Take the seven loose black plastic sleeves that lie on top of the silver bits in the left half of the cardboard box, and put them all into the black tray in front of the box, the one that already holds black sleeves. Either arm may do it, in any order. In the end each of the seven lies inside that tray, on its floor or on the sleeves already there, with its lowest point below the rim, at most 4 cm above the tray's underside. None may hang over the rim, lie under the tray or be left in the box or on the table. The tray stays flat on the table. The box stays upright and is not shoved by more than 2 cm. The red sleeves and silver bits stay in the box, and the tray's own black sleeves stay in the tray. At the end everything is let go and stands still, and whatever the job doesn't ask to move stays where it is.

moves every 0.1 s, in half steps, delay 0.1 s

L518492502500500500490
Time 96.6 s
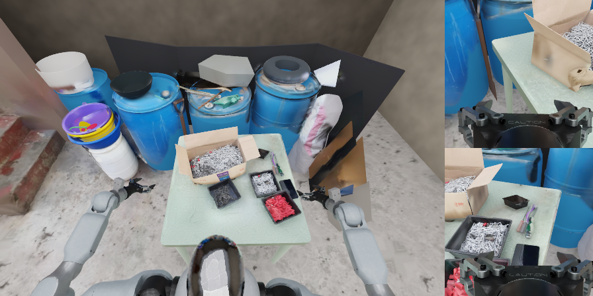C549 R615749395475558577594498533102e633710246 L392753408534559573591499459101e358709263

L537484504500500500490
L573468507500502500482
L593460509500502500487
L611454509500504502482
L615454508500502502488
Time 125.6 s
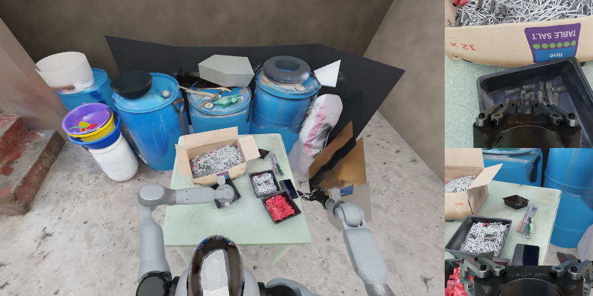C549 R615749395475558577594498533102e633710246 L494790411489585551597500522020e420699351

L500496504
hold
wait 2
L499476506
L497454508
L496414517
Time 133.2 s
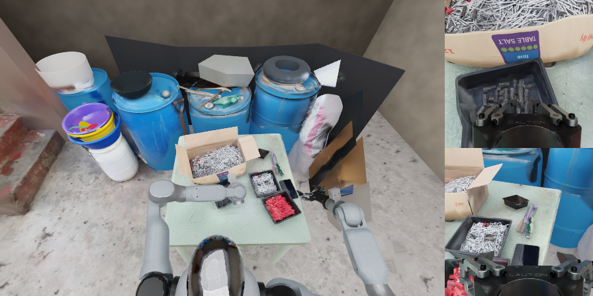C549 R615749395475558577594498533102e633710246 L508778409488585552598500522022e430694353

L455394553
L429426578
L419454591498498498500
L409484596492498497500
L410492602488498497500
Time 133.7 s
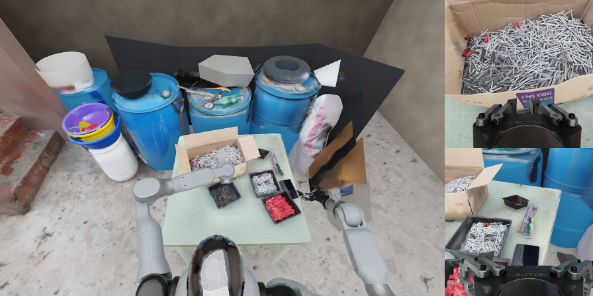C549 R615749395475558577594498533102e633710246 L493759427490586551598500520022e420686350

L407514598486498497500
L409530598483498496500
L420556579485498495500
L436568565490496497500
L460574538492498499500e519552510
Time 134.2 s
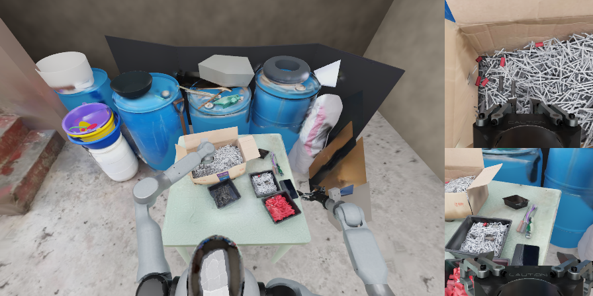C549 R615749395475558577594498533102e633710246 L472766449493592540598499518022e419690350

L475564527e513550507
L487546515
L495530509
L498514504
L500508500
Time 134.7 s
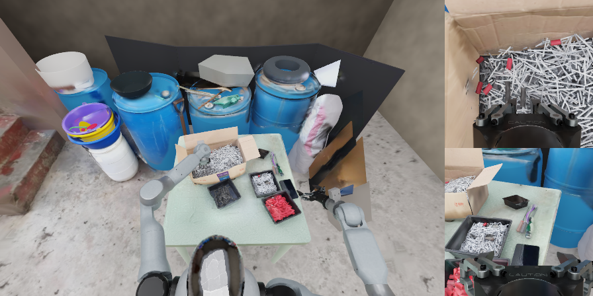C549 R615749395475558577594498533102e633710246 L467778455493592537598499519022e422699352

hold
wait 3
L502512504
L501524508500500502500
L499528506
L499522506
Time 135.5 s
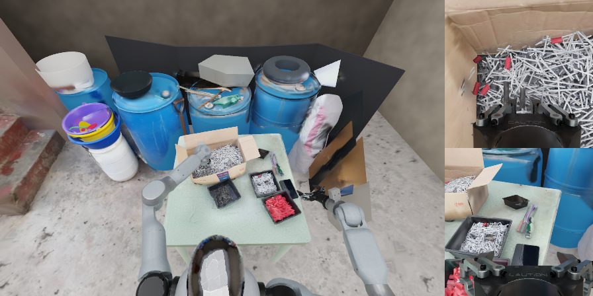C549 R615749395475558577594498533102e633710246 L467782456493592537598500519022e424700352

L497514506
L496512504
L498508502500500500478
L498506500500500500478
L494506499500500502487
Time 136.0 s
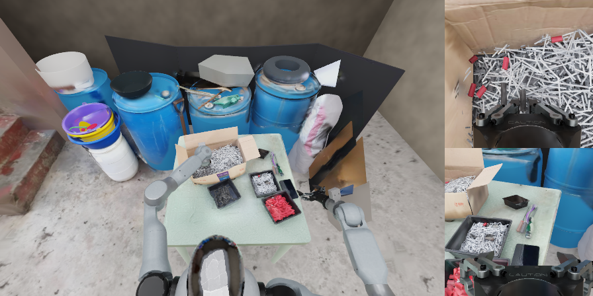C549 R615749395475558577594498533102e633710246 L468784457493592538598499519011e425702353

L494504499500500502493
L494504499500498500493
L494504499500498500493
L494504499
L494504499
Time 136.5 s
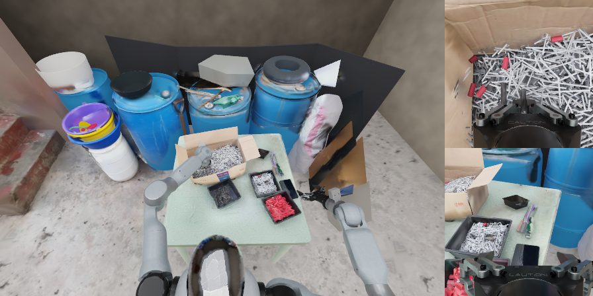C549 R615749395475558577594498533102e633710246 L468785457493592538598500519008e425701353

L494504499
L494504499
L494504499
L494504499
L494504499
L494504499
L497482492
L501462488498500502493
L520424480
L535398472506502497493
L550394455512500499493
